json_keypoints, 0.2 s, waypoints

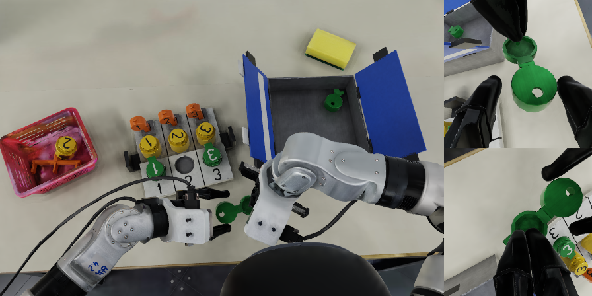R 231 -10 111, -5 29 -96, 40 88 24, 5. L 223 46 98, 21 -87 -46, -91 0 -42, 45. Camera 76 54 682, 41 -2 -91, -4 -100 0
{"right": {"points": [237.0, -44.7, 225.9, 226.2, -21.4, 108.0, 236.2, 0.7, 114.1]}, "left": {"points": [197.7, 149.7, 153.1, 193.4, 46.0, 84.7, 252.1, 45.8, 112.0]}}

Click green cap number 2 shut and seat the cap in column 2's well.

{"right": {"points": [237.0, -44.4, 225.9, 227.0, -18.9, 108.6, 234.9, -1.2, 113.5]}, "left": {"points": [197.0, 147.8, 151.1, 194.2, 44.5, 83.4, 248.1, 43.7, 108.3]}}
